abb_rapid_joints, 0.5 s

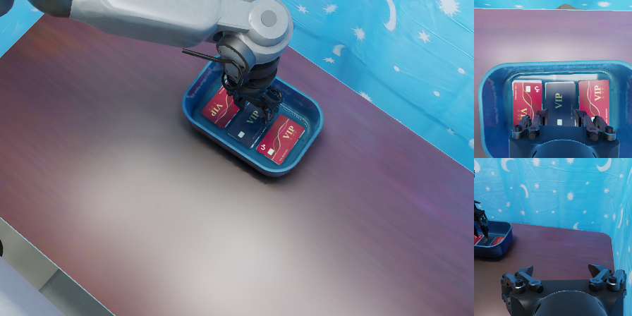R joints 43 -61 -106 137 41 -19 -17, 295 -335 228, 78 22 -59, 27 -96 0, 89. L joints -9 -72 67 -66 -153 34 -68, 511 41 54, 0 0 -100, 6 -100 0, 44. Camera 166 -211 1092, 24 20 -95, 64 -77 0
T_ROB_R: MoveAbsJ [42.8,-60.8,-105.8,137.4,41.5,-19.2,-17.5], vmax, fine, tool0;
T_ROB_R: g_MoveTo 89.4;
T_ROB_L: MoveAbsJ [-8.7,-72.3,67.0,-66.0,-152.9,33.9,-68.1], vmax, fine, tool0;
T_ROB_L: g_MoveTo 44.0;

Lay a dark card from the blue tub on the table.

T_ROB_L: MoveAbsJ [-7.2,-73.4,67.6,-63.3,-150.8,34.3,-65.7], vmax, fine, tool0;
T_ROB_L: g_MoveTo 44.1;
